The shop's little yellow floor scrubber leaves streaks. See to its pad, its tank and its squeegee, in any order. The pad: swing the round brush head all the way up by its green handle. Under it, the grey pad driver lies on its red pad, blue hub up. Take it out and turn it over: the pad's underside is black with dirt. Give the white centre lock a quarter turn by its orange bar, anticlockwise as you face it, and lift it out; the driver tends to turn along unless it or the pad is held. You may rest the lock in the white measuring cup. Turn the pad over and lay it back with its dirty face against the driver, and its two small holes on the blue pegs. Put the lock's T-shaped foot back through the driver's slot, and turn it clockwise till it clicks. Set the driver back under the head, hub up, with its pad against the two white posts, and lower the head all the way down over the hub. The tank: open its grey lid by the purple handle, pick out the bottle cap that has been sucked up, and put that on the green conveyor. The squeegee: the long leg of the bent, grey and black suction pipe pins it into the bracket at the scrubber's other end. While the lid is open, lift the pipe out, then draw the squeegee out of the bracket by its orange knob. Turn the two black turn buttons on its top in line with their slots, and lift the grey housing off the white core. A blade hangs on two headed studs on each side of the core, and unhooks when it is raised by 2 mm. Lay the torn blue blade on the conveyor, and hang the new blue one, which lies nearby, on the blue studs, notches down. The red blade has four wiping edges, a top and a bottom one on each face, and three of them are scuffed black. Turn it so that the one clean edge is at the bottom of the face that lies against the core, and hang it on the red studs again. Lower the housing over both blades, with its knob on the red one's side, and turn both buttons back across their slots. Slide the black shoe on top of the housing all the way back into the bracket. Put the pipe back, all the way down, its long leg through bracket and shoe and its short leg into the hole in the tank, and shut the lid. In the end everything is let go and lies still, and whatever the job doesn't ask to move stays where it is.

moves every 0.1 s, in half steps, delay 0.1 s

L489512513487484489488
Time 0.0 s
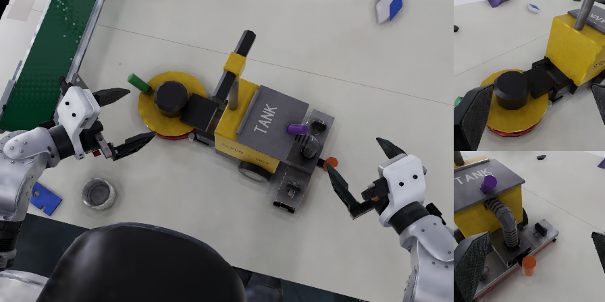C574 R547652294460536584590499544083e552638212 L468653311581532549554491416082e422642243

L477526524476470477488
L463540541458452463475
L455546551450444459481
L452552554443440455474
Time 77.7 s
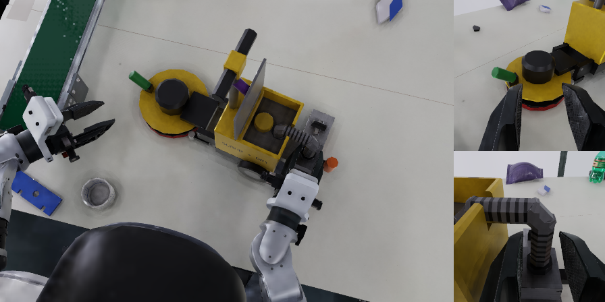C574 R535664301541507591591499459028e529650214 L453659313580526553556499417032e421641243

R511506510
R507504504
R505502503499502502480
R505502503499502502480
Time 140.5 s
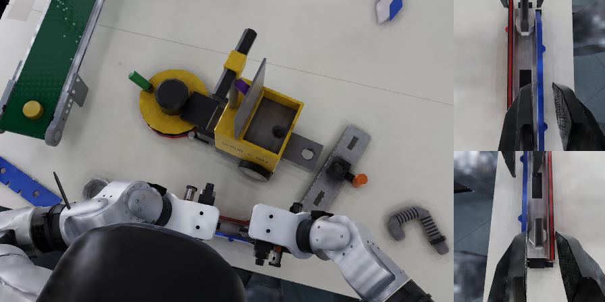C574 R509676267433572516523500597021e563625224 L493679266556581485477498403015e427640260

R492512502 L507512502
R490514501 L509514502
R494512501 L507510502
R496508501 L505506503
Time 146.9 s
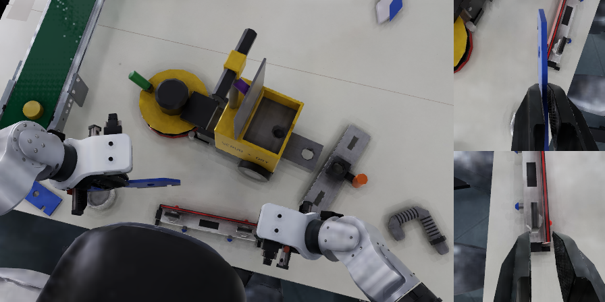C574 R515673268433571520528500596016e564622222 L461655288546589507518498402004e411618257

R606444584525544549508 L405480652548430527497
R622442590532554552510 L404488651549428531497
R629436593538558552506 L403498647547426531497
R616442575532552543500 L403506645546422534497
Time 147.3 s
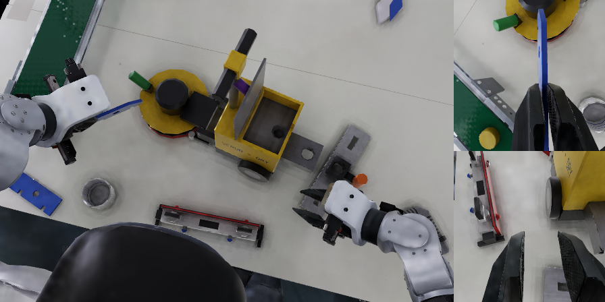C574 R531666280425549544551501586027e564623219 L449653311525587543548527417004e413619261

R608448565527546534500 L398514640544420536497
R568462540518528520500 L398520632542422537497
R534476520511514510500 L396522626540424535497
R512486505507504502500 L414522599534442528497
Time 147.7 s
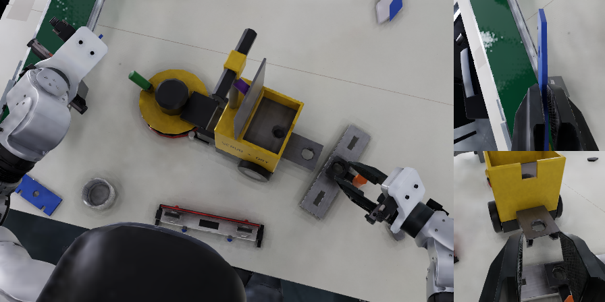C574 R546660289431530566570503572028e561628220 L435658338481571567571557459004e426628271

R505488505506502500500 L425522571525456525497
R505488505506502500500 L452526539516476514497
R503490505 L473526523510486506497
R503492503 L483508513507494502497
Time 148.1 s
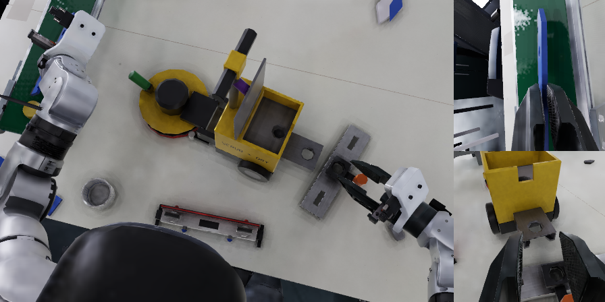C574 R546659290431528567570502571028e561628220 L428665346463562569570567477004e435633275

R502496501 L489500507504496501497
L491492504
L491492504e493490504
L491494504
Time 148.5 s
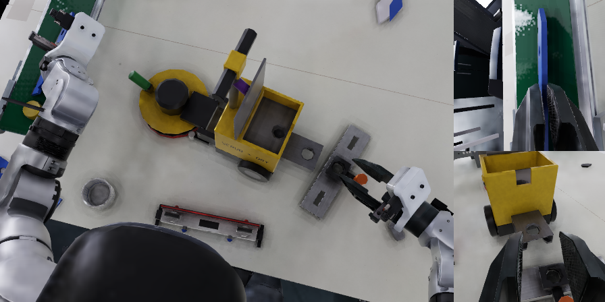C574 R546659290431527567570501571028e561628220 L427666346462561569570568479004e435634274

L497496503
L499494504
L499494504
L499494502
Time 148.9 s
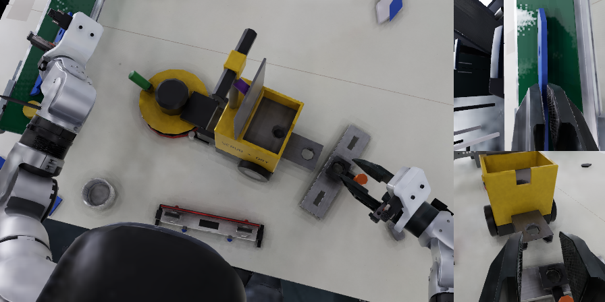C574 R546659290431527567570501571028e561628220 L427666346461561569570568479004e435633275

L499496502
L499496502
L499496502
hold
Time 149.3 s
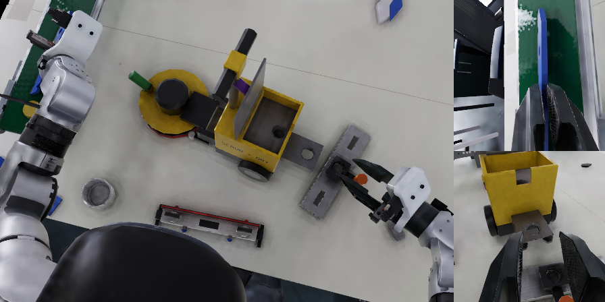C574 R546659290431527567570501571028e561628220 L427665347461561569571568480004e435633275

hold
hold
hold
L500498500500500500514
L500498500500500500513
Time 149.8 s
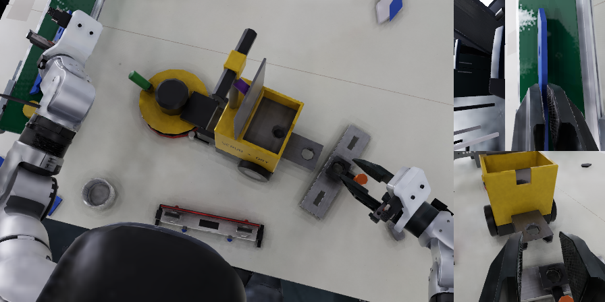C574 R546659290431527567570501571028e561628220 L426665347461561569570568480006e435633275

L500500500500500500510
hold
hold
hold
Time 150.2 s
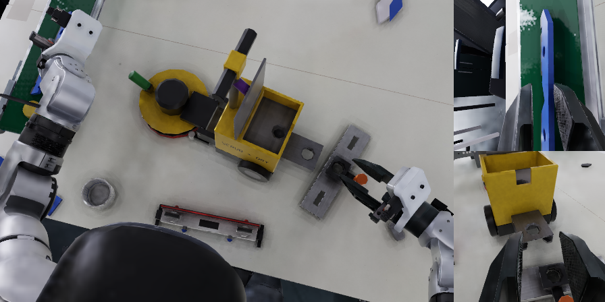C574 R546659290431527567570501571028e561628220 L426665347461561569570568480016e435633275

L511484495500500500507
L525468492500500500507
L529448491500500500506
L524440490
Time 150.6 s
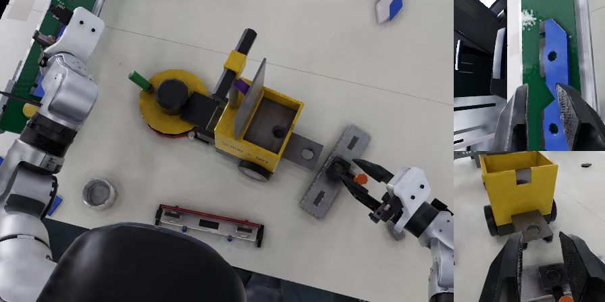C574 R546659290431527567570501571028e561628220 L429660346461560570570569480023e435633275

L510462458501492489505
L495488433509488479500
L495496441506486482500
L492500421510474475507e452506459
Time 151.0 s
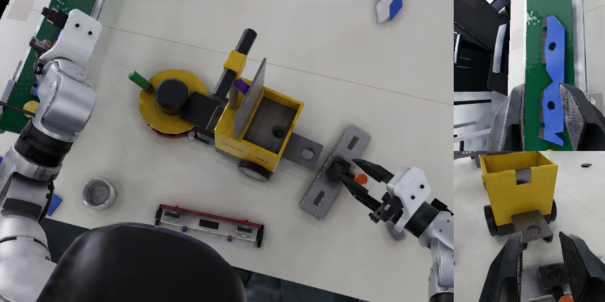C574 R546659290431527567570501571028e561628220 L429656338461561570575564486027e432634272

L490512389509462465506e458526434
L496534348511448448511
L494534330517436438508
L488532340518428435512
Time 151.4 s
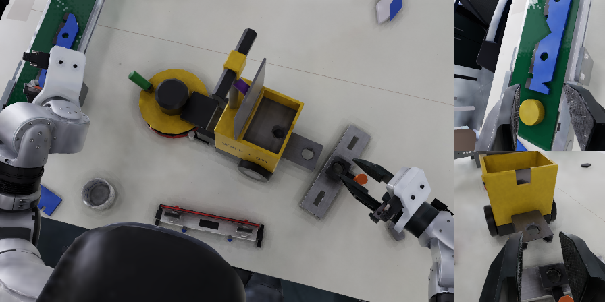C574 R546659290431527567570501571028e561628220 L428662321457565562586551506038e428639261

L479526361519426444509e421470361
L502542370516430442509e465480362
L510556369516430440505
L499546391519440454500
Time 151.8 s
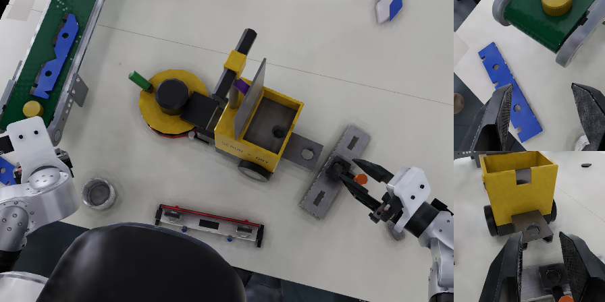C574 R546659290431527567570501571028e561628220 L425669294455576548585520548050e421640235

L486536406519452468500
L487516448515474486500
L492504477507488496500
L497496497
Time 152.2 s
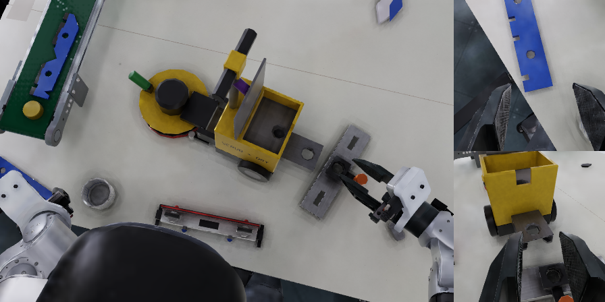C574 R546659290431527567570501571028e561628220 L423675280458580543572501569051e429640216

L499502490
L499504488
L499504488
L499504490
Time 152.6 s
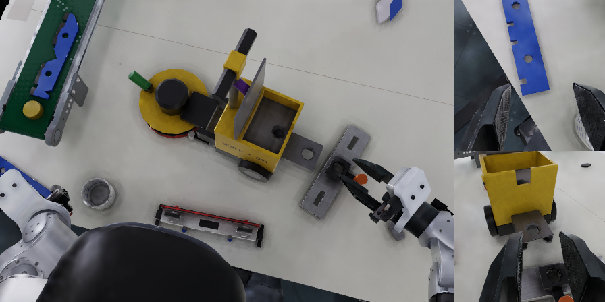C574 R546659290431527567570501571028e561628220 L423675280457579544572500570051e430640216

L500502494
L501502496
hold
hold
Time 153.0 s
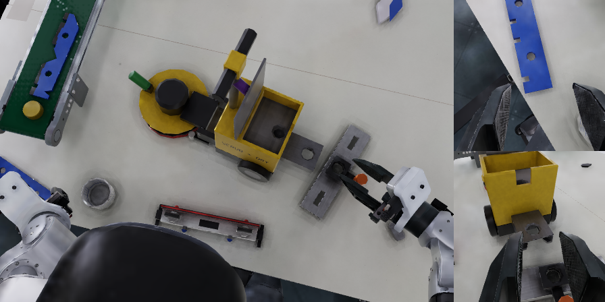C574 R546659290431527567570501571028e561628220 L423675280457579543571500570051e430640216

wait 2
L487518507500488500500
L475536515500476500500
L476534510500478500500
L477534508499480502500
L479532507499482502500
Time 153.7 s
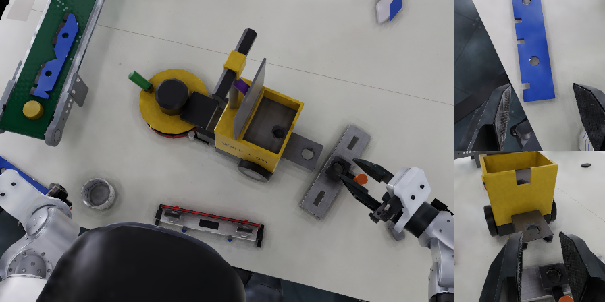C574 R546659290431527567570501571028e561628220 L421679281453579539563500577051e432643218

L478532512498480500500
L483522506498486500500
L485518504498492500500
L487516505
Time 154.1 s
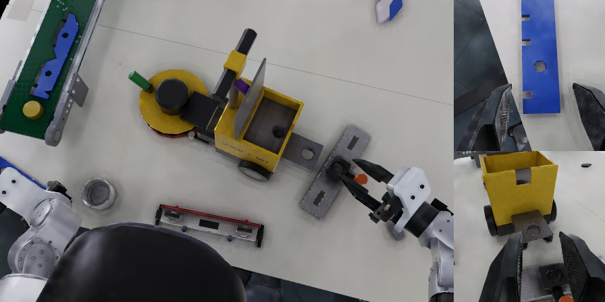C574 R546659290431527567570501571028e561628220 L418685283449580533556501583051e434645221

L487516507
L486514510
L485512508
L486512510
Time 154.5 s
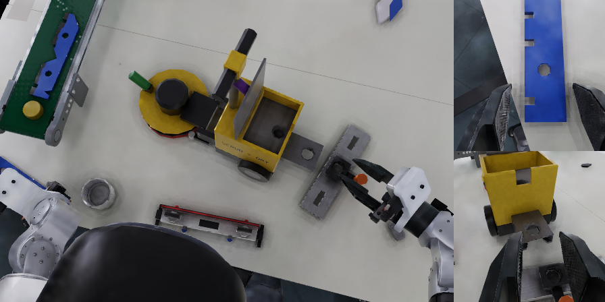C574 R546659290431527567570501571028e561628220 L416687283450580533555501583051e434646222

L488510509
L489504507
L493500506
L495498505502500501469e507504502
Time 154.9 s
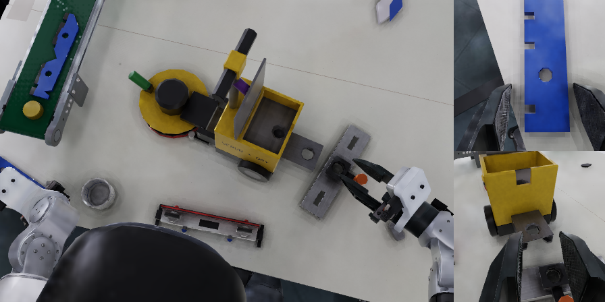C574 R546659290431527567570501571028e561628220 L415689284450580533555501583051e434646223

L495498503502500501469
L495498503500500502481
L497498503500500502486
L499500502500500500486
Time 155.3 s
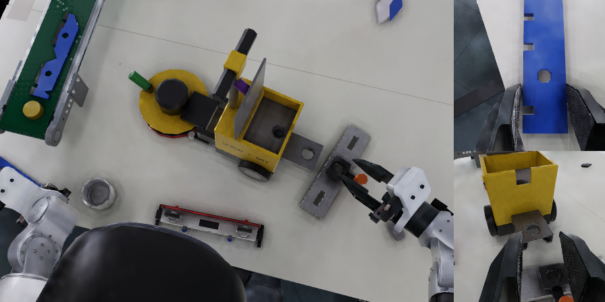C574 R546659290431527567570501571028e561628220 L415689285449579534555500583036e435646223

L498500500500500500486
hold
hold
hold
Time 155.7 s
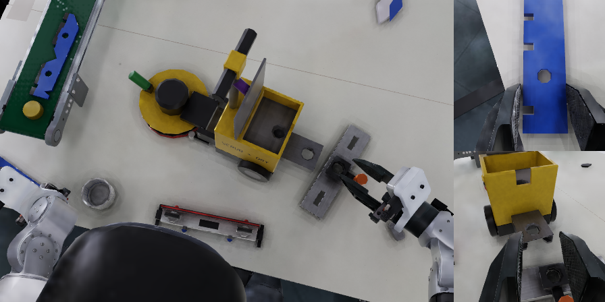C574 R546659290431527567570501571028e561629220 L415689284449579533555501583036e435646222

hold
R469486493504494517500 L502474500
R439474487511488534500 L501448498500500502490
R402454480518482555500 L508426483517506518490
R385442478523480566500 L511422464530512536490
R372436477525478574495 L538416472547530539490
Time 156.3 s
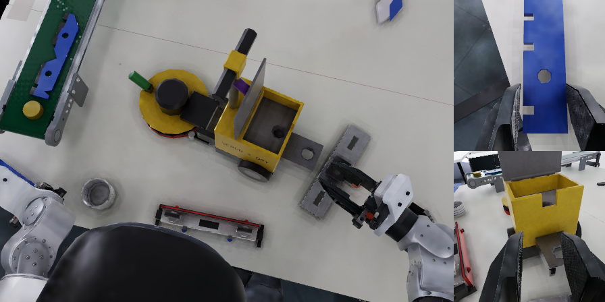C574 R532654287422501563563514577028e557634219 L415680280443573538556502583036e436642217

R367436474524476576495 L565404496563548535490
R371438471521474575495 L592406520568566524490
R372440469519472574500 L609410530566574516490
R387448469518474563500 L621420537558580510490
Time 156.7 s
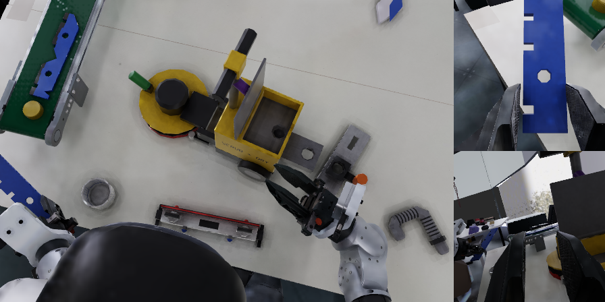C574 R513644284424462553545526585023e548643218 L424668279448547571577490563036e440633202

R399456470516474554500 L623428530551580507490
R437474479510482530500 L626434525549582506490
R465490486503488514500 L627440519547580506490
R485498489502492501500 L630444514547580506490
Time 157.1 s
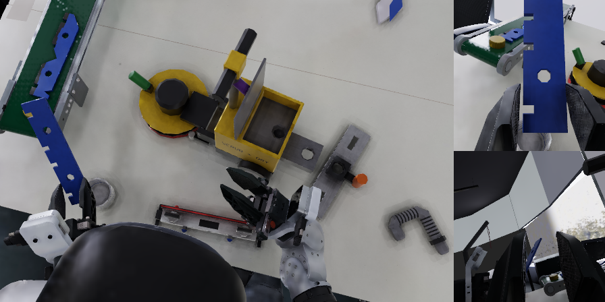C574 R499637281434437541528530591023e537649221 L445655285489518598597483514036e436629201

R486496493502494501500 L633444511548578508490
R486496493502494501500 L634448499549574506490
R486496493 L636450490552572503490
R490498494 L623458479548562496490
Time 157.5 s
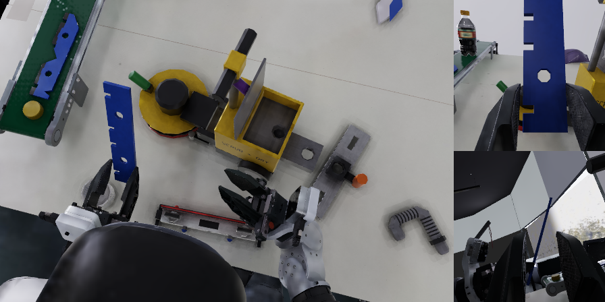C574 R498637280433437540527530592023e537649221 L467645288534488593593492465036e431635209

R493498496 L610466472543554491490
R495498497 L568482474523532492490e521528524
L532492481509516496490e515510502
L510498489
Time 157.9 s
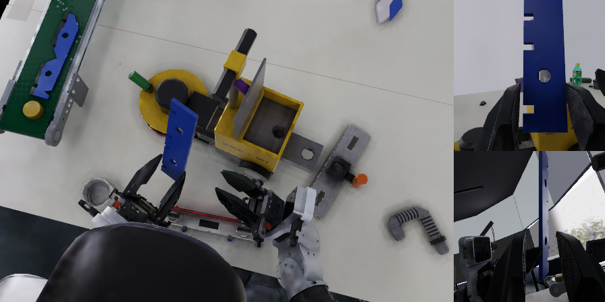C574 R497637280433437539525530592023e536649221 L483640286557467575580501439036e432643218

L504498493
L503498495
L503498495
L503498495
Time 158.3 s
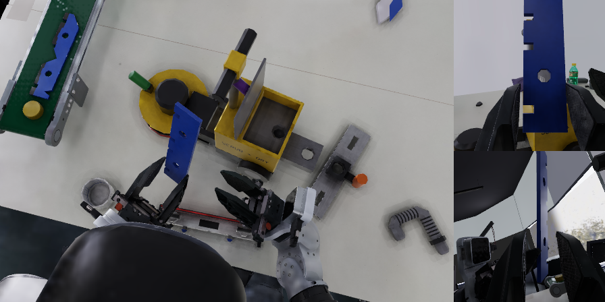C574 R497637280433436539525529592023e536649221 L484640285559467574579501438036e433643217

L503500495
hold
hold
hold
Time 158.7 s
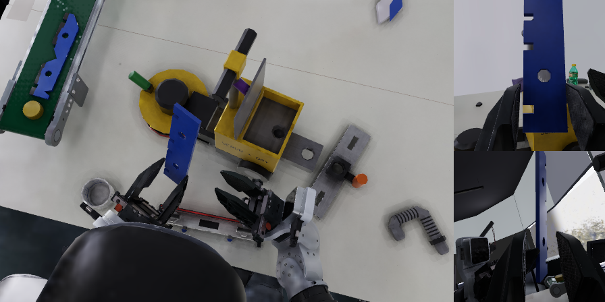C574 R497637280433436538525529592023e536649221 L484640284558466574579501438036e433642217

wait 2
R491492504497514497500
R482484511494526493500
R473476509496534491500
R471472509495534489500
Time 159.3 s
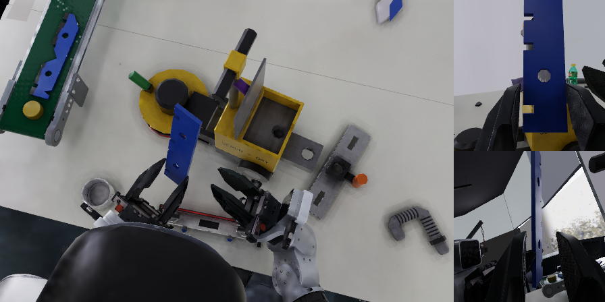C574 R495635281437440549538531587023e535649218 L484640284559466574579501438036e433642217

R471472509495536489500
R470472510495534489500
R472476511498526492500
R476480512499514494500
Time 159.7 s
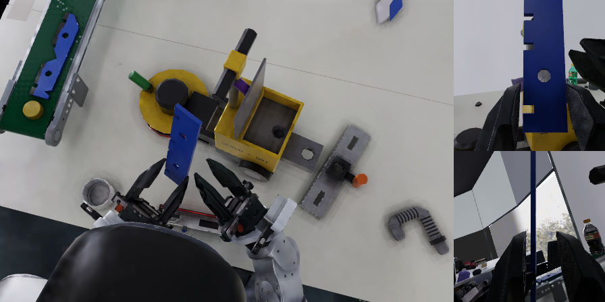C574 R491631284444445562555531577023e532650214 L484640284559466574579501438036e433642217

R479484514499506496500
R479486514
R484492508
R490498502
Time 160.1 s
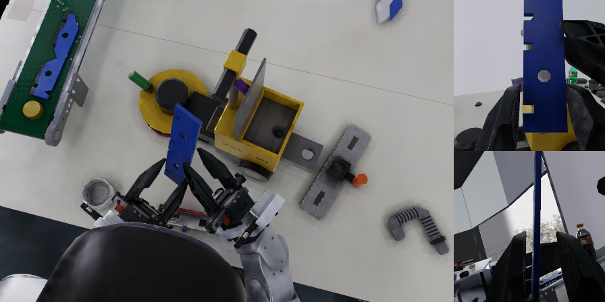C574 R488628286446446565560530574023e530650214 L484640284559466574579501438036e433642217

R496502499498498500477
R496502499498498500477
R496500499498498500489
hold
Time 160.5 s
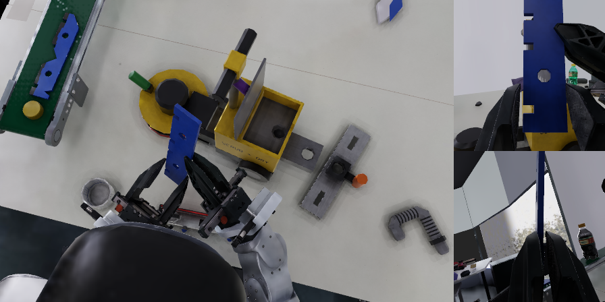C574 R487628286446446564559529575005e529651215 L484640284558467574579501438036e433642217

hold
hold
hold
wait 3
L500498500500500500519
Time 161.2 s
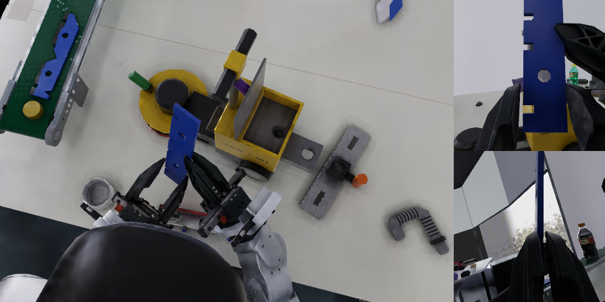C574 R487627286446446565559530575005e529651215 L484640284558466574579500439036e434642217

L500500500500500500519
L500498502500498500515
L499500502
hold
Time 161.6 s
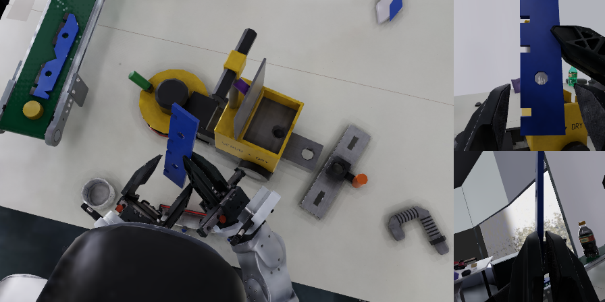C574 R487628287445447565559531575005e529651215 L484640284559466574578501438053e434642217

hold
hold
R499510490492494484496 L485510483
R500520484483486465496 L473516466
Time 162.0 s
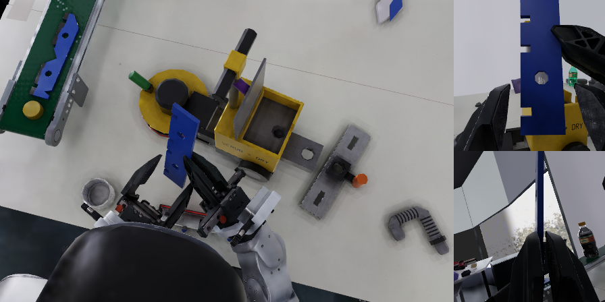C574 R487628286444448565559530575005e533649214 L483640284558467574579500438054e432641216

R499530473472476445496 L465526459496508509500
R500530469470472438496 L464532466494518518500
R504536466468466432496 L468546481488534534488
R506534466472464433496 L471554493483542546488
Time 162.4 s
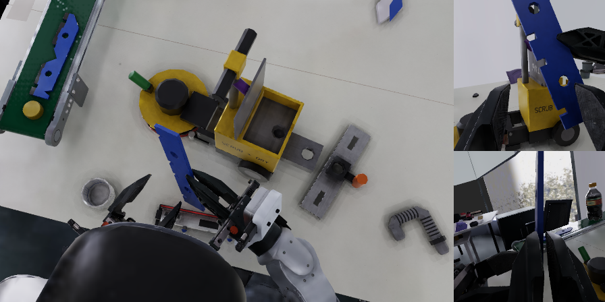C574 R487636280420486558555521581005e548641214 L478646277569476568571506430049e425636217

R509544463472462433496 L478564504479552553483
R513552462472462433496 L482562511476554552489
R512564460472462431496 L486564516476558550485
R513574455473460428496 L486564518473558548490
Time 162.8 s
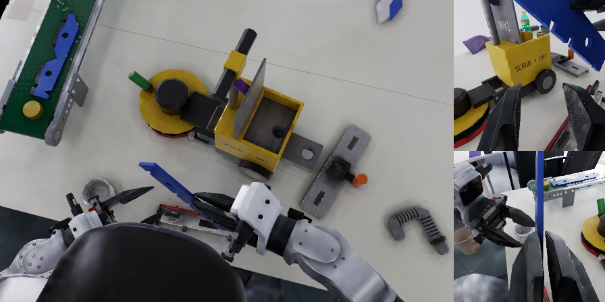C574 R488643274411525539543513589005e559631222 L476656276590506544542514411032e414629228

R514598451476464424496 L484562519473560546490
R516616448479468419496 L479564514471558549495
R514628457492478421496 L474552513476552543500
R515634463503484425496 L471546509479546538500
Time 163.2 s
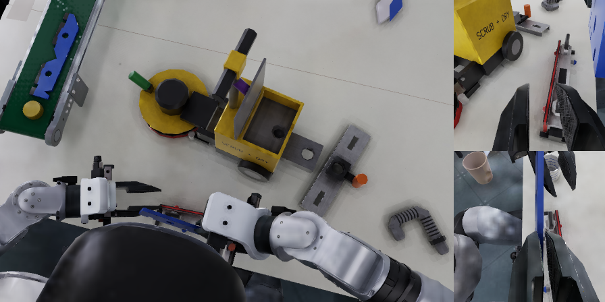C574 R489658265425565513525509596005e560627235 L475666278593535503501507400021e410626244

R516610483507494449496 L475526508487526522500
R517584502507498471496 L482514509495508512500
R519548518505504486496 L488502511
R509520518505504495496 L494496516
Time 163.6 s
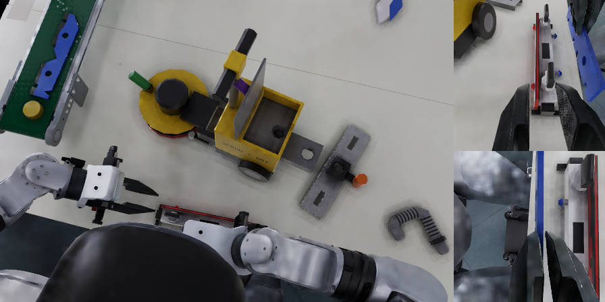C574 R490677260445583510520501598005e555632242 L472671277587546484484498401021e412626251

R506504515 L494496516
R506500515 L494496516
R506500515 L494494516
R506500515 L497494513
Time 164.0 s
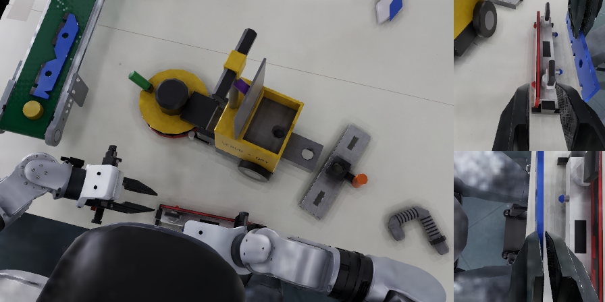C574 R490678260445583510520502598005e555632242 L471671277587547485484498401021e412626251

R506500515 L498496509
R503500512 L499498504
R502498508
R501498504
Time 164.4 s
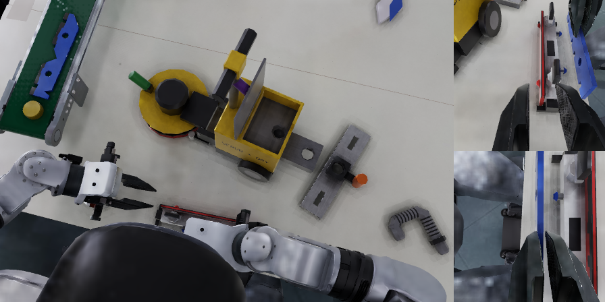C574 R491678261446583512521500598005e555632242 L471671279587547486485499401021e412626251

hold
hold
hold
R499508504 L510504491502504516500
R498514509498498500496 L520508480506506530500
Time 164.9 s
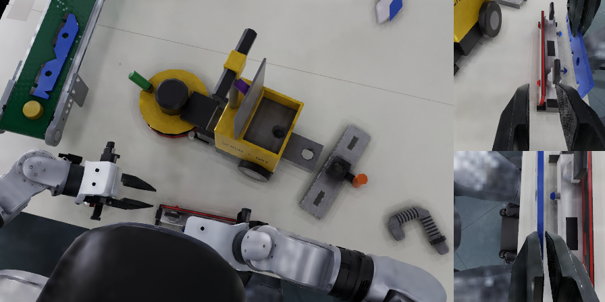C574 R491678262446583512522500598005e554632242 L471670279587548486485499401021e412625251

R497522511 L529516468507508542500
R496520507 L530518463507508542500
R497516503 L522516474504506532500
R498508500 L515518480502504522500
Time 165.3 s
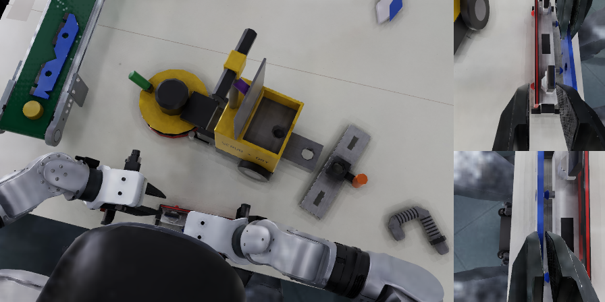C574 R491681264446584512521500598005e554632243 L476671275573567485481500402021e411621254

R498504499 L511522487502502514500
R497502497 L513520486500502508500
R497502497 L508514492
R497502497 L506512492
